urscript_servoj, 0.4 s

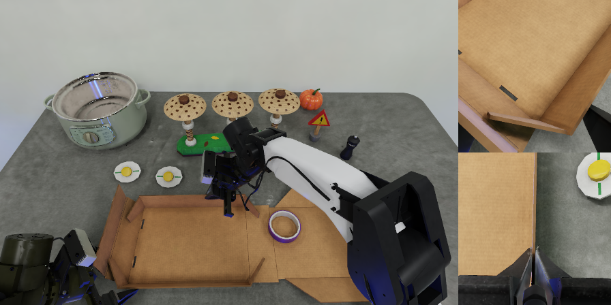R joints 29 127 103 -45 -30 -57, 403 14 55, -1 59 -81, 100 2 0, 2. L joints -7 63 23 -18 31 33, 229 183 40, 37 -57 -74, -76 -64 11, 88. Camera 73 -34 605, 65 0 -76, 0 -100 0
servoj([0.5059, 2.2135, 1.7897, -0.7855, -0.5306, -1.0035]) # right
rq_move(248) # right
servoj([-0.1269, 1.1057, 0.3985, -0.3059, 0.5404, 0.5707]) # left
rq_move(1) # left

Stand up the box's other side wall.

servoj([0.5072, 2.2173, 1.7813, -0.7984, -0.5207, -1.0140]) # right
rq_move(255) # right
servoj([-0.2228, 1.1814, 0.4727, -0.2074, 0.4936, 0.6217]) # left
rq_move(0) # left
